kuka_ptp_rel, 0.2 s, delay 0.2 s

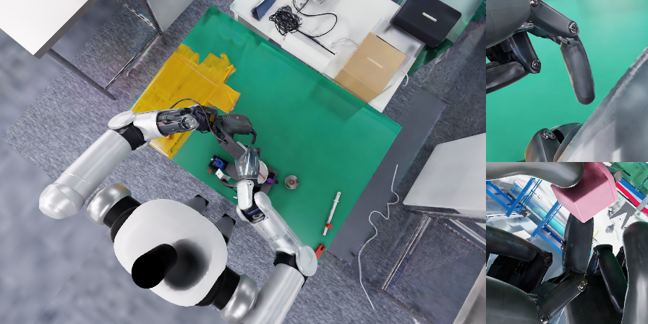R joints -54 -15 70 -105 73 37 18, 426 0 294, 76 0 -65, 45 73 52, 13, tips 67 132 55, 53 122 139, 33 96 74, 11 104 76, -12 113 68. L joints -58 16 -52 -83 8 -32 25, 439 24 301, -22 -54 -81, -77 61 -20, 42, tips 51 -123 97, 3 -141 151, -10 -96 73, -31 -98 75, -50 -97 68. Camera 291 -68 1117, 11 7 -99, 59 -80 1

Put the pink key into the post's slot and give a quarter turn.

R: GRIP(2.9)
L: PTP_REL {A1 -0.40, A2 0.34, A3 0.15, A4 0.70, A5 0.04, A6 -0.40, A7 -0.78}
L: GRIP(47.5)
